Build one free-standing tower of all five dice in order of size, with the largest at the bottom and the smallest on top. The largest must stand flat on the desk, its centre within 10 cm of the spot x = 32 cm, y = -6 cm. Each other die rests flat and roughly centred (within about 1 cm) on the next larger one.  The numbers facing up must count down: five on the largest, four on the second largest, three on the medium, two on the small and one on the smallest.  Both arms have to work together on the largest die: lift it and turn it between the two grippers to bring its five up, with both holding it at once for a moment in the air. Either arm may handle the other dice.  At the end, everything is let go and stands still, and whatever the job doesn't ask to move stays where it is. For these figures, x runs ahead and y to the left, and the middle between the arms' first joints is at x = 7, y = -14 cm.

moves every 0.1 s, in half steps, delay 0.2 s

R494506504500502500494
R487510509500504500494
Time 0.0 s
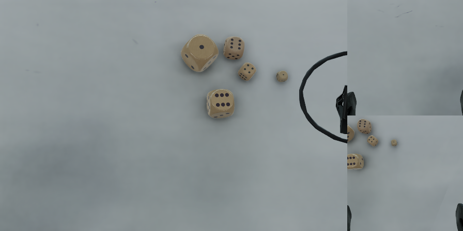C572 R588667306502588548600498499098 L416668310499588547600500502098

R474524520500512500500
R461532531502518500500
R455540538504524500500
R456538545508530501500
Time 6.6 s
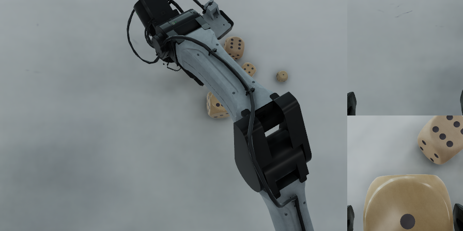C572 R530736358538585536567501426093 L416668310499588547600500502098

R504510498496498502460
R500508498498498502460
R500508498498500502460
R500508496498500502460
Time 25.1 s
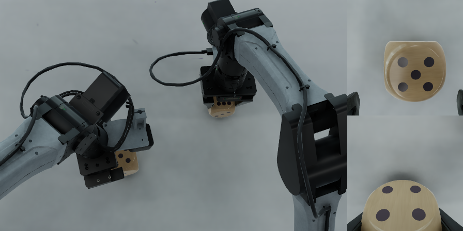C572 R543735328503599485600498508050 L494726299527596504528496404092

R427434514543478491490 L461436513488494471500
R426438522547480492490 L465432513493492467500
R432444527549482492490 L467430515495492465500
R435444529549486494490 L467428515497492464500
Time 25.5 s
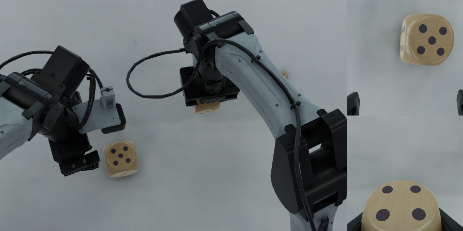C572 R533727326506600498598494519050 L484721302535593497535484408092

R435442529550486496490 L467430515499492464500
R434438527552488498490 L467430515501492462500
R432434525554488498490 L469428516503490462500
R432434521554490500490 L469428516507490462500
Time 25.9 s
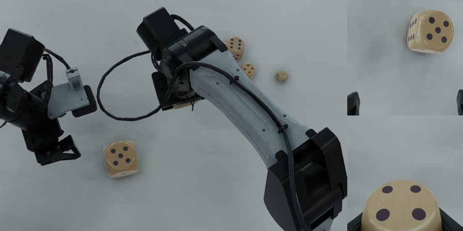C572 R521721326508598518595487528050 L476715306549587495539473412092

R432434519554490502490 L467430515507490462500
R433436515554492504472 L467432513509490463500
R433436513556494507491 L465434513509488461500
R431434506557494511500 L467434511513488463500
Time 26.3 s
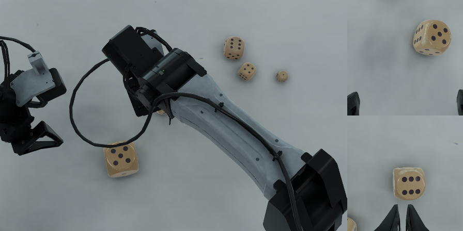C572 R510713325505592539592481534005 L468709311562578500542467416092

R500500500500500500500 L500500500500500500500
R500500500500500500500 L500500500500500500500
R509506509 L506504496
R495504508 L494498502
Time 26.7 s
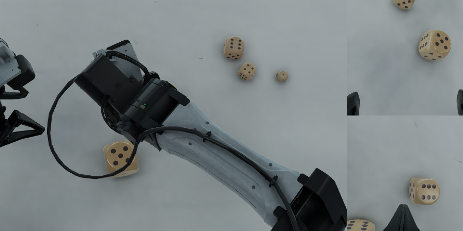C572 R502709322501586551590477537000 L463705314570571505544464418092

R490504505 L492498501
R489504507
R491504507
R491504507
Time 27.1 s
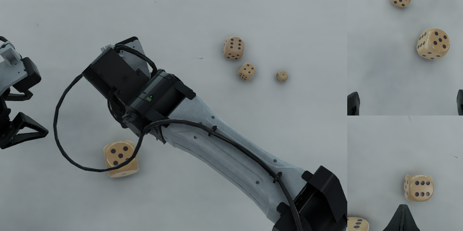C572 R504709322502587550591477536000 L463705313569572505543464417092

R495508510500500500540
R499514512494502502540
R511526517480504500540
R516536519468504501540
R530546523458506501534
R539552517450506498514
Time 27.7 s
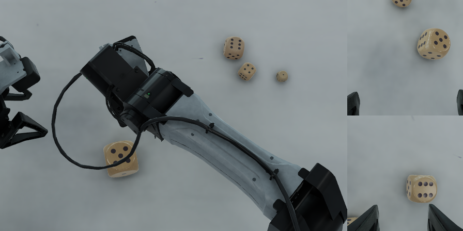C572 R503710323502588547591479536056 L463705313569572505544464418092

R536554507448502498500
R530550498450500498500
R525542488456498498500
R521534486462498499500
